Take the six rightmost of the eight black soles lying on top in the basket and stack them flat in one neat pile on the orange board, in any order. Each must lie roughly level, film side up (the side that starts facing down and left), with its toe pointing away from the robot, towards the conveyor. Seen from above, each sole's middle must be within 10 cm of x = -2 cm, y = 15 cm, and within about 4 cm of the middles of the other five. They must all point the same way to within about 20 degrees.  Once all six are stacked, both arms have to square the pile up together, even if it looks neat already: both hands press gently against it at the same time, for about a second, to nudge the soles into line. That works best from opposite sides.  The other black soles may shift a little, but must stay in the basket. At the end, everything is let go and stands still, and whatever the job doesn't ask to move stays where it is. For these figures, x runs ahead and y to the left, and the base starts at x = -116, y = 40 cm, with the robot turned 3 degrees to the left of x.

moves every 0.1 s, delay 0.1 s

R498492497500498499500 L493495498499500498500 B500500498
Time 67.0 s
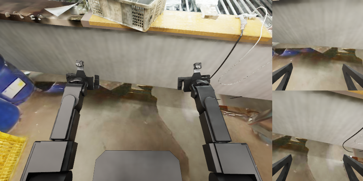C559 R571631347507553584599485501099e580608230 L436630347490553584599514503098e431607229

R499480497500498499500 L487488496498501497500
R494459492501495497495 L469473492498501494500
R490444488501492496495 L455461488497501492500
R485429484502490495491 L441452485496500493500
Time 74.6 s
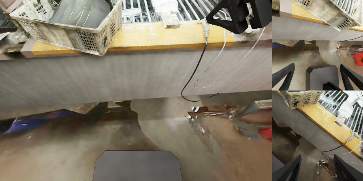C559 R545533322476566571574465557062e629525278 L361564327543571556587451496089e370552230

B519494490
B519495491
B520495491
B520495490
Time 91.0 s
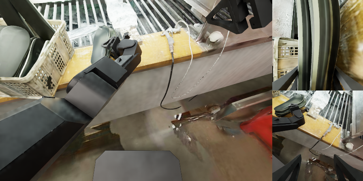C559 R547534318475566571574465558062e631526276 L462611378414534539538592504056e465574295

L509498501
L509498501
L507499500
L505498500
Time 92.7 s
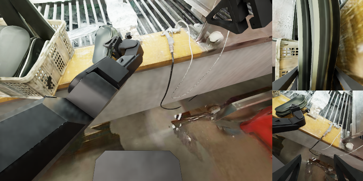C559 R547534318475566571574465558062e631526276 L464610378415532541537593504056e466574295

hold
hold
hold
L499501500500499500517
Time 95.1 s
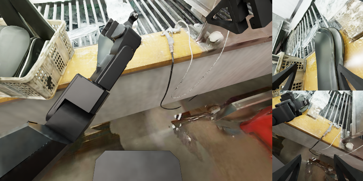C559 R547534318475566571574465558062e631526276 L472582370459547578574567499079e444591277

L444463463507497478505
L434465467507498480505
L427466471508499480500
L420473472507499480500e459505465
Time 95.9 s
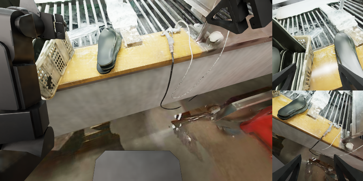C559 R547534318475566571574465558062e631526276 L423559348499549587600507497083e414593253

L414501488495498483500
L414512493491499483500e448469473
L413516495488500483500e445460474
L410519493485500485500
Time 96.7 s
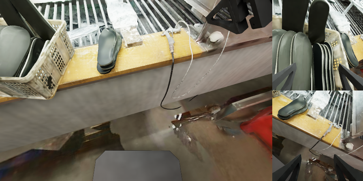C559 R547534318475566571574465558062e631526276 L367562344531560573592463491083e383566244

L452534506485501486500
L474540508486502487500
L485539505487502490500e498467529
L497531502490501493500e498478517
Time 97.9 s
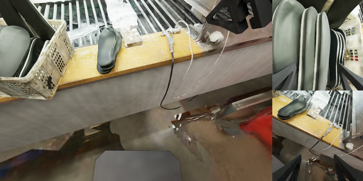C559 R547534318475566571574465558062e631526276 L358580347547570554585447495083e379548257

hold
hold
hold
hold
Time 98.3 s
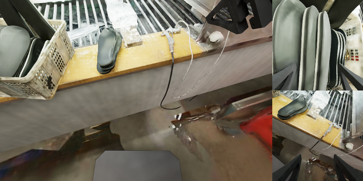C559 R547534318475566571574465558062e631526276 L358580346547570554585447495083e379548257

hold
L500500500
L500501501
L504504501501499500500
L508506501
L513511498e496504488
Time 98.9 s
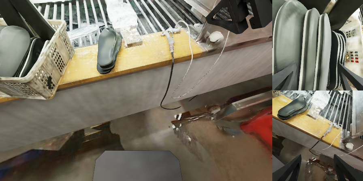C559 R547534318475566571574465558062e631526276 L358581347546569555584446497083e379548256

L515509499e496501488
L514515494496503504500
L518513497498503502500
L519512499
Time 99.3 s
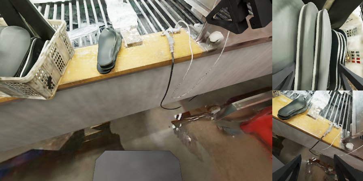C559 R546534318475566571574465558062e631526276 L362583347545569556585447498083e377549251

L520513498
L521513498
L522514499499502501500e497502490
L521513499499502502500e497499491
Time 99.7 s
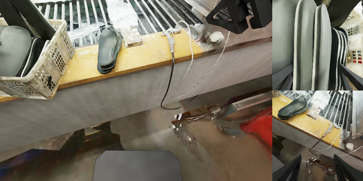C559 R547534318475566571574465558062e631526276 L366585347544568558585447498083e376550248

L519513496497504505500
L514509497499503502500
L510506498500503501500
L507506498
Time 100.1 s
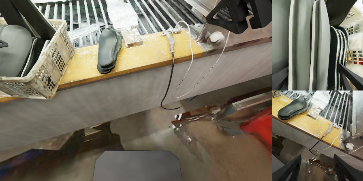C559 R547534318475566571574465558062e631526276 L369586346543570557586450497084e376550246

L507505499
L507505499
L507505499
L505504499
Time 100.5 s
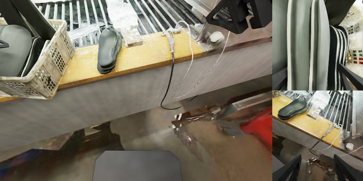C559 R547534318475566571574465558062e631526276 L370587346543571556587450497084e376550246

L503503499
L502502500
L501502500
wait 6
L500502501499500500491
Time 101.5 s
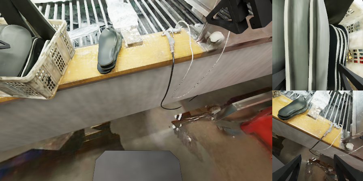C559 R547534318475566571574465558062e631526276 L370587346543571556587450496084e376550246

L499502501499500500491
L497502501500500499469
L494501501500500500475
L492500501500499500463
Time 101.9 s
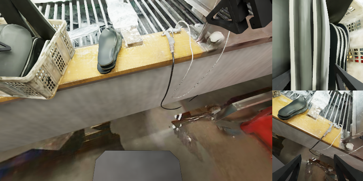C559 R547534318475566571574465558062e631526276 L371589346544571555587450495058e376551246

L491498502501499500477
L491499501500498500475
L490502500499497500478e498492502
L491502500499497500479e498492502
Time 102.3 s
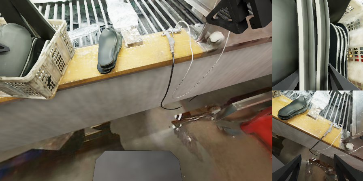C559 R547534318475566571574465558062e631526276 L371588346545570555587450493042e376550247

L490503499498497500479
L489499499499497500490
L488496500499497500490
L486487501499497500490
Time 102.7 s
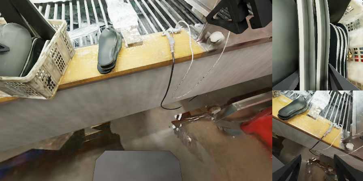C559 R547534318475566571574465558062e631526276 L371588346545571554586450493041e376549248

L483478501499496500490
L483461502501496500490
L484448503502497501482
L484433503504498502483
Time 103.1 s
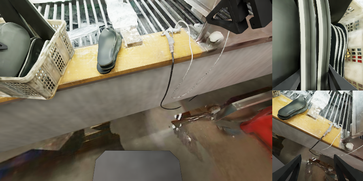C559 R547534318475566571574465558062e631526276 L369584346545574550586449498038e375546249

L488424504506499501483e490467496
L493438504506499501490e492470496
L492456500503499503490
L494475498
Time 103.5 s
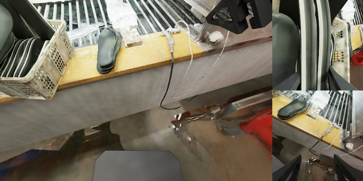C559 R547534318475566571574465558062e631526276 L367564348544573553586450497037e373539249

L495481500504500500490
L495484500504499500490
L494485500503499500490
L494485500503499501490
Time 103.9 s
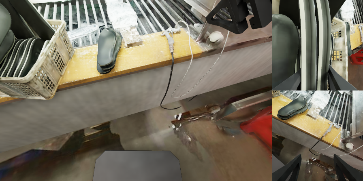C559 R547534318475566571574465558062e631526276 L367564348544573552586450497037e373537249

L493485500503499501490
L493487499503499500490
L495492499
L498497500
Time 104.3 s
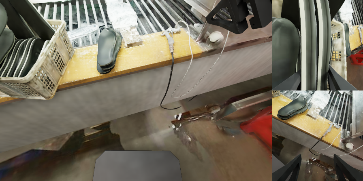C559 R547534318475566571574465558062e631526276 L366561348544572554587450496037e373536249

L499498500
L499498500
L499498500
L499498500
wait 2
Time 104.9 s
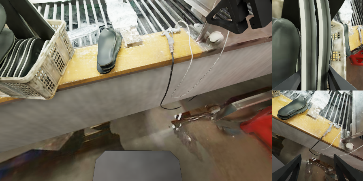C559 R547534318475566571574465558062e631526276 L366560348544571554586450496037e373536248

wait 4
L506497498502500504490
L511492495505501508490
L528485487510505517490
L540480484514507523490
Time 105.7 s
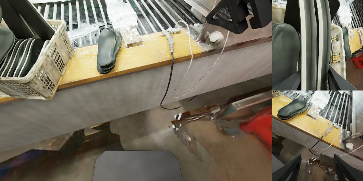C559 R547534318475566571574465558062e631526276 L367555347536568564591458494037e371533241

L555474477516511529490
L561469477519510530490
L564469474518511531490
L566472474517512531490
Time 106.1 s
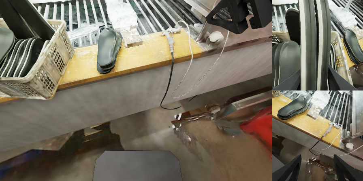C559 R547534318475566571574465558062e631526276 L383541340513559580598502483037e367521226

L566477477517510529490
L566482477515509527490
L571501484512506521490
L572518490509502515490
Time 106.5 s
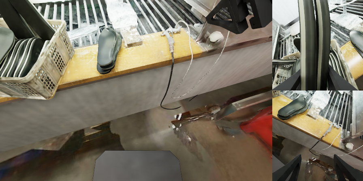C559 R546534318475566571574465558062e631526276 L401529333492539592586549486037e368518225

L582538500507502505490
L582546503505500504490
L579549506504498503490
L576549507503496503490
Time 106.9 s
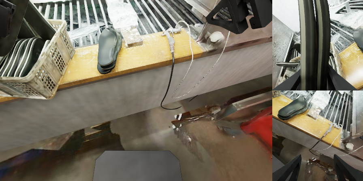C559 R547534318475566571574465558062e631526276 L427543335479526594579561501037e376547245

L568548514499495504490
L558547523495493506490
L540543535491488509490
L533542542487486510490e568543536
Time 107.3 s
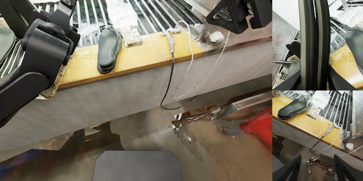C559 R547534318475566571574465558062e631526276 L448559342465528589573568507037e400572266

L528538548487485512490e587558521
L526542547485483507490
L523550544482482506490
L523547545482483511490e579511524
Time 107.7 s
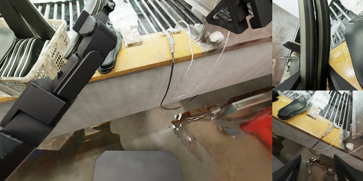C559 R547534318475566571574465558062e631526276 L457570358445533577560580509037e426585276

L520539546484483510490e573495529
L526538544484484509490
L522536533486487510490
L516536524488489510490
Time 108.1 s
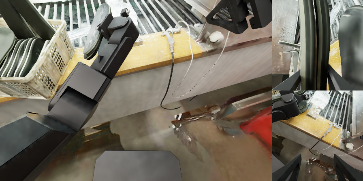C559 R547534318475566571574465558062e631526276 L465585377423537552546589504037e453582288

L510533510492492508490e534487511
L507530502493495507490e526495504
L508524497495498502490
L508514499498500503490
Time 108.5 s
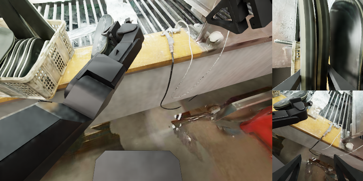C559 R547534318475566571574465558062e631526276 L464596380416535541539592501037e462577293

L508503501
L510500501
L510498500
L510497500
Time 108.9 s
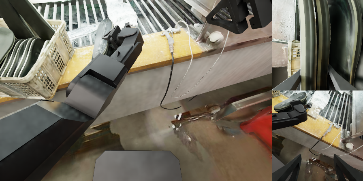C559 R547534318475566571574465558062e631526276 L464599380415535539538593500037e464576293

L510497500
L510497500
L511497500
L509498500
L505499500
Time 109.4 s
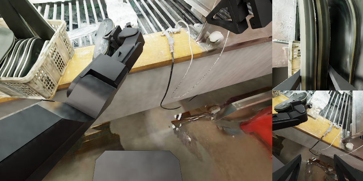C559 R547534318475566571574465558062e631526276 L465598380415534540538593501037e464576293

L502500500
L502500500
L502500500
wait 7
L500501500500500500514
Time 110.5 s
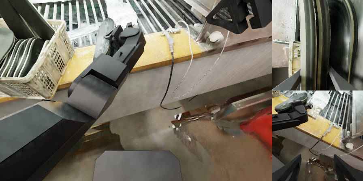C559 R547534318475566571574465558062e631526276 L466598380415534541537593501037e465576293

hold
hold
L500500500499500500493
L500500500499500500492
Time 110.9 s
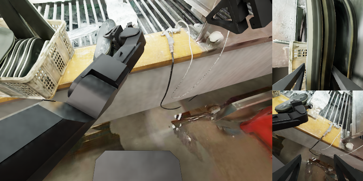C559 R547534318475566571574465558062e631526276 L466598380415534541537593500047e465576293

L499500500500500500494
hold
hold
hold
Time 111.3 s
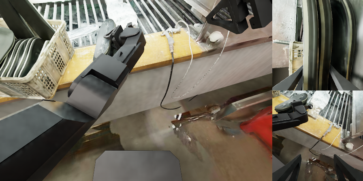C559 R547534318475566571574465558062e631526276 L466598380415534541537593500042e465576293

L499500500500500500514
L499500500500500500514
L499500500500500500510
hold
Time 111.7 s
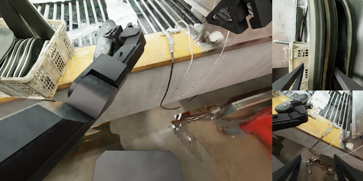C559 R547534318475566571574465558062e631526276 L466598380415534541537593500053e465576293

hold
hold
L503500500500500500507
L505501500500501500507
L513501500500504500505
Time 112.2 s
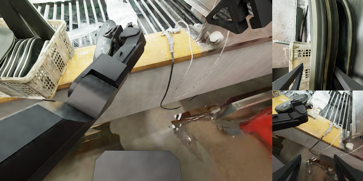C559 R547534318475566571574465558062e631526276 L466598380415534541537593500058e465576293

L521501500500506500500
L530499499501509497500
L534497498501511495500
L527486495505515489500
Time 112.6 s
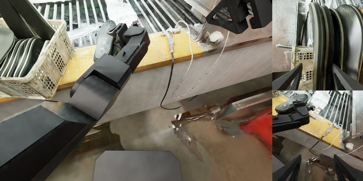C559 R547534318475566571574465558062e631526276 L475595381421534551538592498058e466578291

L520478494507518484500
L503467486512516478506
L485462482514514475506e471531470
L466464471515508473515
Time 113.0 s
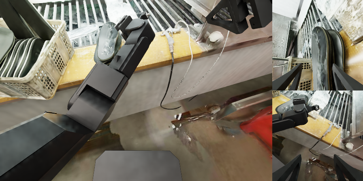C559 R547534318475566571574465558062e631526276 L483582378450544574562579495061e460587283

L455469462514503472513
L444475457511500473519
L436478454509499473514
L427479458505499475515
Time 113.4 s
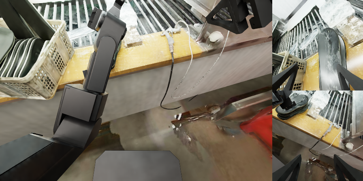C559 R547534318475566571574465558062e631526276 L466571364475548584588547499082e448596270

L421483462499500477510
L414485469495502479509
L410487472491503480506
L405490475489502481507
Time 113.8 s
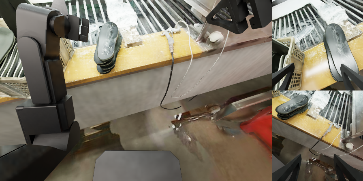C559 R547534318475566571574465558062e631526276 L440565350503560580598513486092e427595260

L407488479489503480505
L404499481487501489506e405452459
L404507482488499493505e432458459
L416522486490495503505
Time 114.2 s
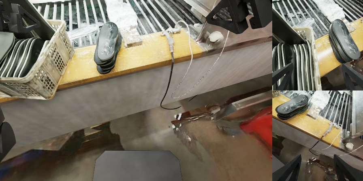C559 R546534318475566571574465558062e631526276 L408557341524565572597491476097e396581248

L418530491493490513500
L427534492496490520500e467470461
L425537493497487526500e471471462
L433540490494489527500
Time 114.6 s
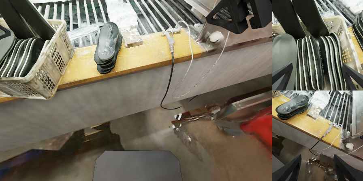C559 R547534318475566571574465558062e631526276 L382564340499568573598515488097e385572238

L445538495497491520500
L458543496496494513500
L466545497496495507500
L472538498496496504500
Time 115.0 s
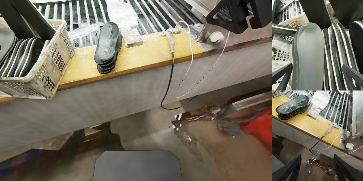C559 R547534318475566571574465558062e631526276 L364575340473563572591542497097e381567231

L480538498496497499500
L484531497496498499500
L487525496496498499500
L491517496497498499500
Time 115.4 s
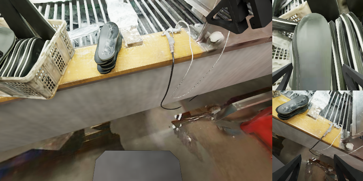C559 R547534318475566571574465558062e631526276 L357584341470564571590544498097e381567231

L493512496498498499500
L495509496
L495509496
L495509496
